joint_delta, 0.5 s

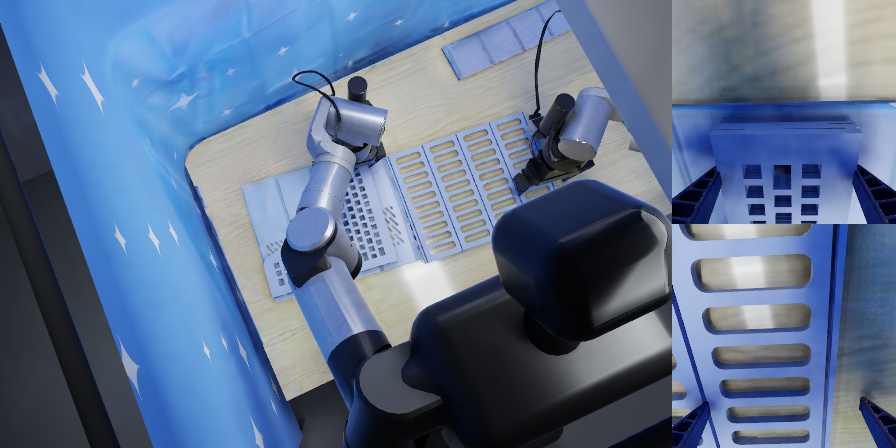R joints -24 -67 46 -107 -65 72 -43, 224 -308 16, -8 5 -100, -12 -99 -4, 103. L joints -70 15 -59 -42 63 76 58, 429 63 25, -1 -1 -100, -14 -99 1, 86. Camera 97 248 1373, 17 -8 -98, -42 -91 0

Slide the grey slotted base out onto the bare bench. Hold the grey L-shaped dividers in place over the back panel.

R511483497514489486469501 L501496500510500494505459
